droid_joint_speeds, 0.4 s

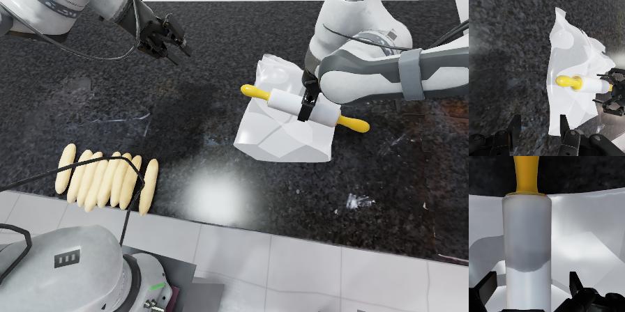R joints 150 -52 -120 -110 -53 132 153, 555 -20 63, -1 12 -99, -99 12 2, 88. L joints 30 10 -17 -120 -36 118 28, 553 314 223, 6 -57 -82, 8 -82 57, 50. Camera 78 -15 717, 39 22 -89, 24 -96 -13

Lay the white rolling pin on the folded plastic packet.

[0.05, 0.00, -0.07, 0.00, 0.00, 0.06, 0.01, 0.00, 0.00, 0.00, 0.00, 0.00, 0.00, 0.00, 0.00, 0.44]
